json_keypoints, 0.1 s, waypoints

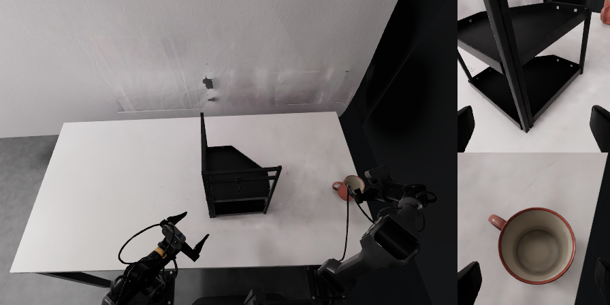R 307 -480 120, 55 21 -81, 33 -94 -2, 99. L 162 151 188, 70 -62 -36, -70 -71 -12, 98. Camera -97 26 1062, 53 0 -85, -3 -100 -2
{"right": {"points": [241.9, -505.8, 217.8, 287.6, -424.5, 121.7, 327.1, -536.4, 119.2]}, "left": {"points": [78.9, 225.5, 230.4, 121.1, 108.7, 180.7, 203.6, 192.4, 194.9]}}

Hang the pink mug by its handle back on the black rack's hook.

{"right": {"points": [257.9, -499.5, 196.0, 304.0, -418.9, 99.2, 343.5, -531.9, 98.0]}, "left": {"points": [79.9, 226.0, 231.2, 121.2, 108.7, 181.1, 204.7, 193.3, 194.5]}}
